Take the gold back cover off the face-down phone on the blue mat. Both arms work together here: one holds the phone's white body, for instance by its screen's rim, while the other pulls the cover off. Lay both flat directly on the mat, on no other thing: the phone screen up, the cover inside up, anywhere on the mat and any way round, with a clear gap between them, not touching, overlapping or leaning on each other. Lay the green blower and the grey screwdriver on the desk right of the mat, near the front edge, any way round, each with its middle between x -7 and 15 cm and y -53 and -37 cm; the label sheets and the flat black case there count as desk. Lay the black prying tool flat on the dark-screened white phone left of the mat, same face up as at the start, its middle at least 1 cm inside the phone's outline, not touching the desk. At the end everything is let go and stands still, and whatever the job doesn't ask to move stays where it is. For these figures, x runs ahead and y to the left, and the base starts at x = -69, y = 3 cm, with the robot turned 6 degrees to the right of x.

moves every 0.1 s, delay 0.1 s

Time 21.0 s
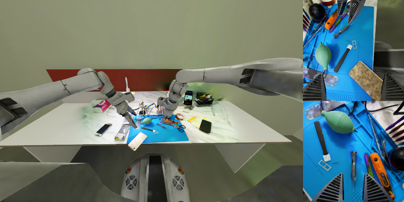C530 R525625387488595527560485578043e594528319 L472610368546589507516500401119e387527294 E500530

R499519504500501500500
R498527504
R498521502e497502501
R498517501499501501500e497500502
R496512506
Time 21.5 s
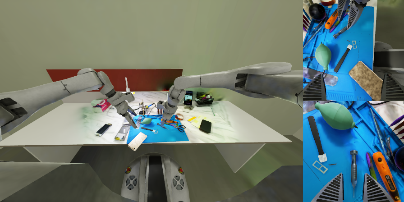C530 R525634388489596527561485578043e592531319 L472610368546589507516500401119e387527294 E500530

R498514505500502500500
R499514501
R499512501
R499511501
R500510501
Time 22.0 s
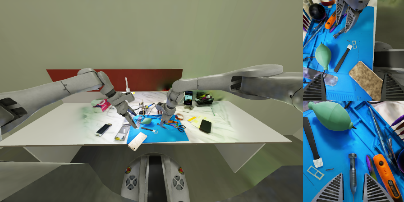C530 R524639390489595528563485576043e590533320 L472610368546589507516500401119e387527294 E500530

R499509500
R500509500
R500507500
R500506500
R499506501
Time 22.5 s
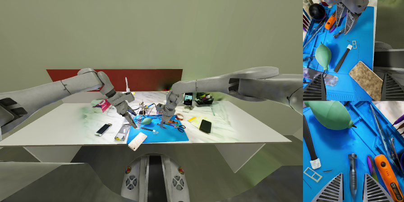C530 R524641391489595528563485576043e589535320 L472610368546589507516500401119e387527294 E500530

R500506500
R500504499
R500503499500500500465
R500502499500500500465
R501502499500500500485
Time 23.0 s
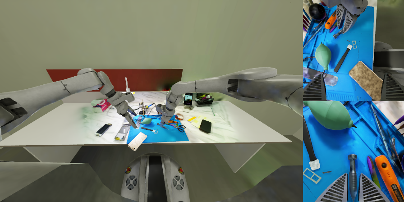C530 R524642391489595528563485576019e589535320 L472610368546589507516500401119e387527294 E500530

R501502499500500500494
R501502500500500500494
R501501500500500500494
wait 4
R501497500
R501493500
R501484500
R500474501
